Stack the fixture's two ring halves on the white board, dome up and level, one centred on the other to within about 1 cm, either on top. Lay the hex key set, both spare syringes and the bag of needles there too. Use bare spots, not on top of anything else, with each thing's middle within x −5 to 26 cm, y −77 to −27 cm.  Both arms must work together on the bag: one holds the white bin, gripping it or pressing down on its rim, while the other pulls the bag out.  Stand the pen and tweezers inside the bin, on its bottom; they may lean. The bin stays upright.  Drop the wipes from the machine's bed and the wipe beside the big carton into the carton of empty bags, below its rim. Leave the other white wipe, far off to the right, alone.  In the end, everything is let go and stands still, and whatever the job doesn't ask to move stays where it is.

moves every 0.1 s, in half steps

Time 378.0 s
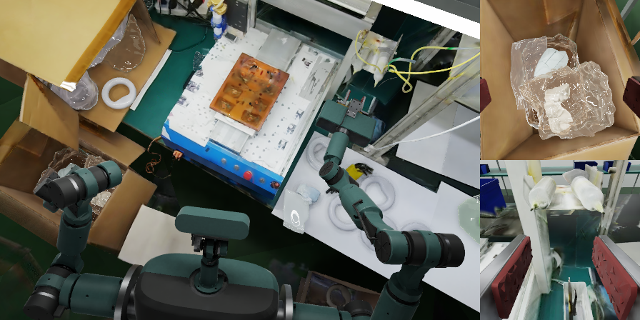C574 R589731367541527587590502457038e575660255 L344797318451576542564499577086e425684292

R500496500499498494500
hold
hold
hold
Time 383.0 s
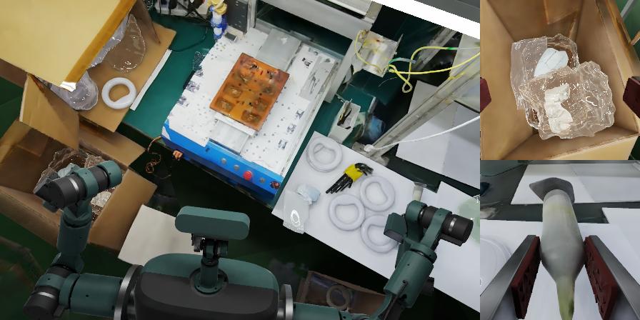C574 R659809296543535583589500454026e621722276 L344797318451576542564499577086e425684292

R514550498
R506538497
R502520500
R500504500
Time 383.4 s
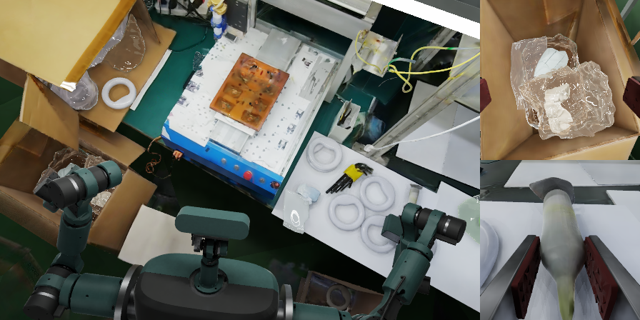C574 R660816296543536583589500454026e622729276 L344797318451576542564499577086e425684292

hold
hold
R502500500498500500514
R500500502498500500511
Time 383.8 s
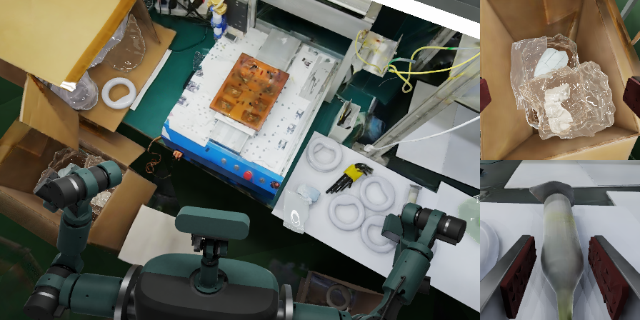C574 R660815296543536583589500454035e622729276 L344797318451576542564499577086e425684292

R500498502
hold
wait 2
R495476495
R490452487
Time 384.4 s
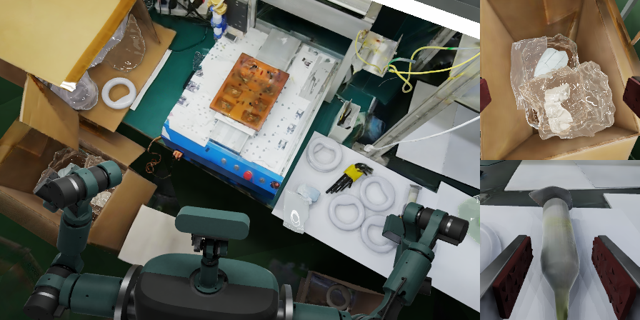C574 R660814295543536583589500454038e622727276 L344797318451576542564499577086e425684292

R461430495
R434418503
R411420516
R398426523498500502500e456404500
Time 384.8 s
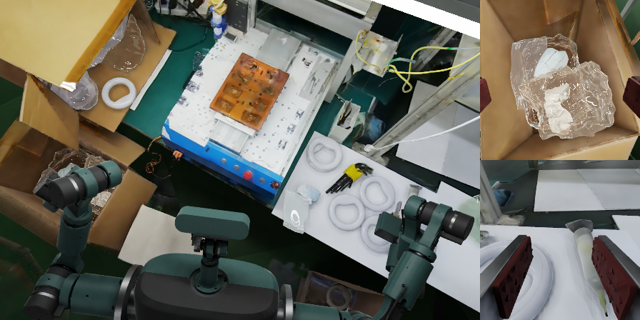C574 R644796296543537582589499454037e614709277 L344797318451576542564499577086e425684292

R399428527e454400490
R401424533
R404422539502502500500
R409422544504504498500
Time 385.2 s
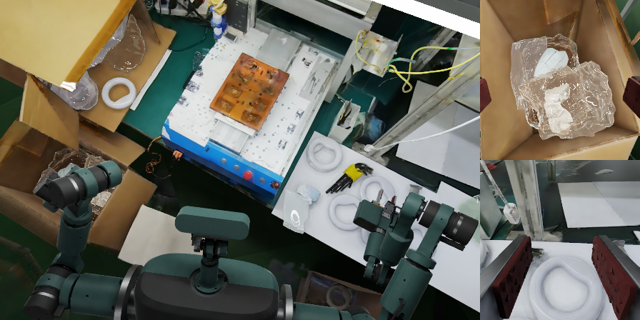C574 R625782302544537582588500453037e603690275 L344797318451576542564499577086e425684292

R412420550506502497500e445402453
R414418554506502499500e456406441
R419418557506504499500
R417418557506504497500
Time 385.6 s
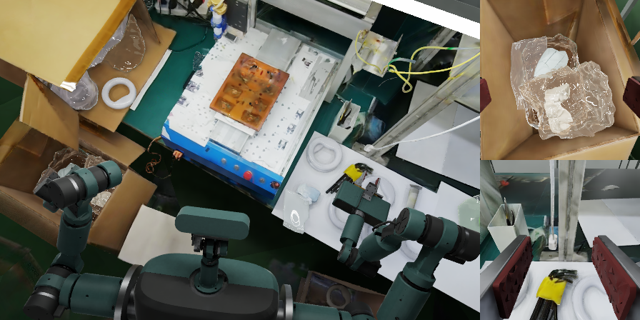C574 R605762315547533582587499450037e589668263 L344797318451576542564499577086e425684292

R419418559506504499500
R421420563506502499500e461452449
R433424575e473470463
R443430586504502499500
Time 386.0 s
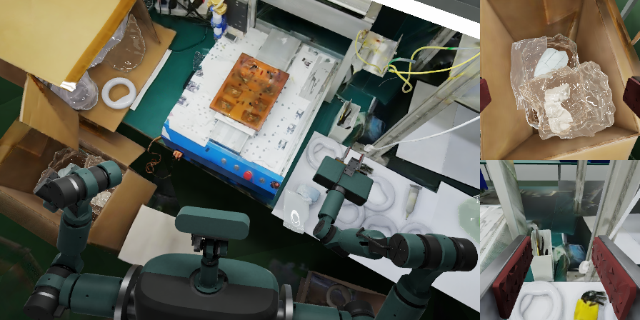C574 R589746331549530582586499449037e581659253 L344797318451576542564499577086e425684292

R454436599
R466442607504502499500
R480452613
R489460616
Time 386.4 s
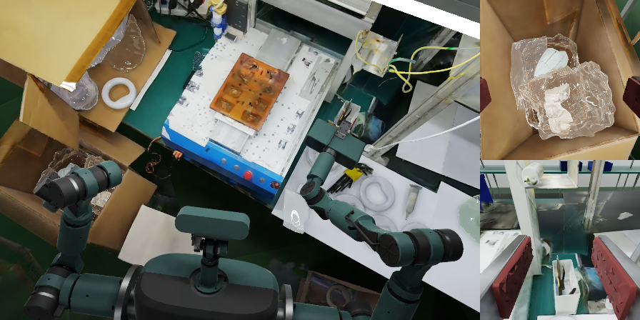C574 R583733355550527582585500448037e577660255 L344797318451576542564499577086e425684292

R495468601e511526537
R497474587e511528537
R500484563
R499488542
